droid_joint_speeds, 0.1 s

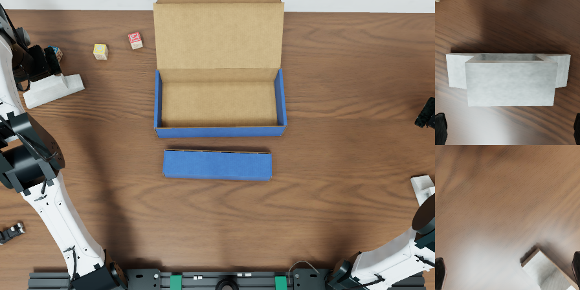R joints -34 109 87 -54 4 -2, 336 -496 135, 16 -23 -96, -55 -83 10, 92. L joints 23 142 138 -76 2 0, 476 457 105, 17 3 -99, 41 -91 4, 93. Camera 40 41 903, 32 -2 -95, 0 -100 2

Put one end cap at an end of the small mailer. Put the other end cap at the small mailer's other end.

[-0.53, -0.13, -0.22, -0.36, -0.12, 0.73, 0.00, -0.05, 0.02, 0.15, 0.03, -0.02, -0.03, 0.00]
